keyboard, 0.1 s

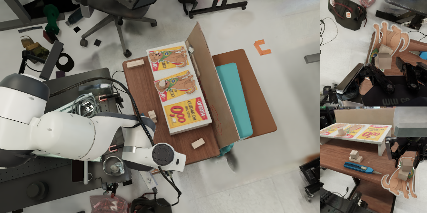R 15 1110 99, -1 100 3, -51 -3 86, 57. Camera 1159, 1 95 30, 100 -1 0

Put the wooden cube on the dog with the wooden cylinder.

> x5
